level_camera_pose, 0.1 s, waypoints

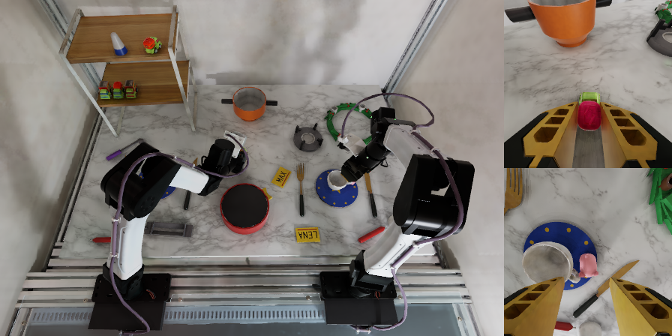R 335 777 446, -9 99 13, 78 -1 63, 55. L -37 817 540, 35 52 78, 91 1 -42, 24. Camera 850, 1 86 50, 100 -1 0
R584694361491599513578499563055 L491704385535552578591501458024

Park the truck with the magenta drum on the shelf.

R584694362491599513578499563056 L491700385536550579591500458018
